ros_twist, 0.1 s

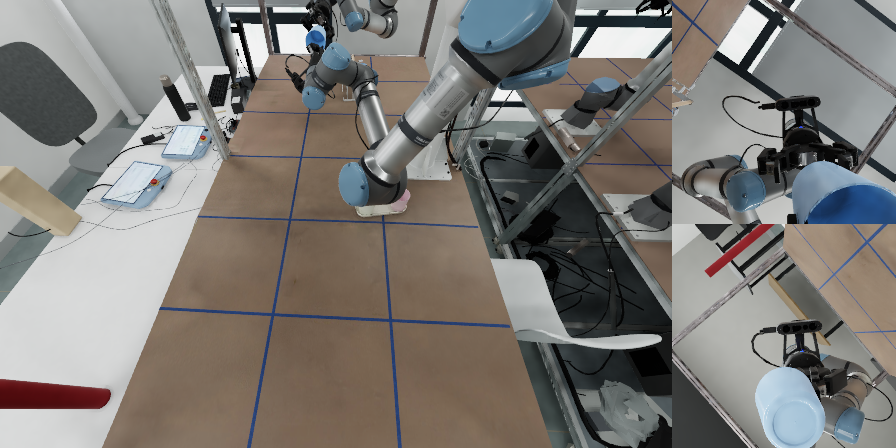R 489 -207 505, -2 100 -4, -65 -5 -76, 87. L 476 -77 473, -2 -100 8, 58 5 81, 3. Camera 377 1054 914, 3 -58 -82, -100 -4 -1

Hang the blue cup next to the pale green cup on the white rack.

right_twist: {linear: {x: 0.010, y: 0.019, z: 0.016}, angular: {x: -0.02, y: 0.01, z: 0.02}}
right_gripper: {position: 0.088}
left_twist: {linear: {x: 0.006, y: -0.013, z: 0.016}, angular: {x: 0.00, y: 0.00, z: 0.00}}
left_gripper: {position: 0.000}
